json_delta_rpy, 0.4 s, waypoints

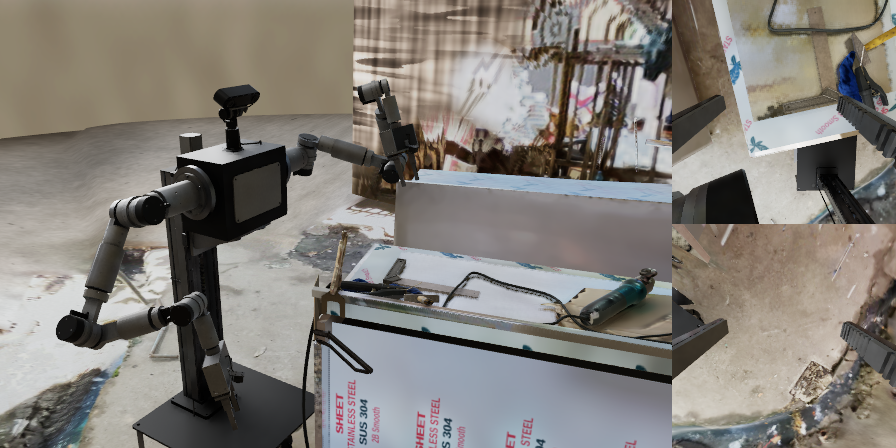R 405 -402 -145, 33 1 -95, 62 -76 21, 92. L 486 391 295, 34 -3 -94, 0 -100 3, 92. Base. Camera 1284 -1306 819, -51 79 -34, 84 54 0

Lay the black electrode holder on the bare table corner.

{"right": {"position": {"x": 0.1, "y": -0.1, "z": 1.0}, "rotation": {"roll": 0.1, "pitch": 0.1, "yaw": 0.2}}, "left": {"position": {"x": 0.2, "y": 0.0, "z": 0.3}, "rotation": {"roll": 0.3, "pitch": 0.0, "yaw": -0.3}}, "base": {"forward": 18.1, "left": -8.6, "turn_left": -1.1}}
